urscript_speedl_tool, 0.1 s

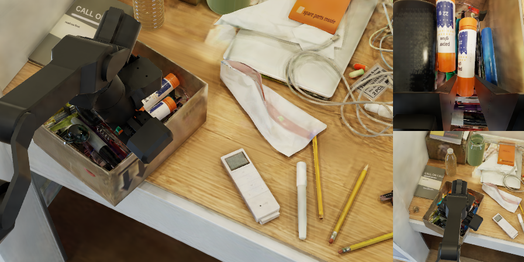R -106 861 588, 18 96 22, 69 4 -73, 21. Camera 932, 0 83 56, 100 0 0

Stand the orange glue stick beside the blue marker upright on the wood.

speedl(in_tool([0.025, -0.001, -0.177, 0.18, 0.25, 0.28]), a=5)
rq_move(223)
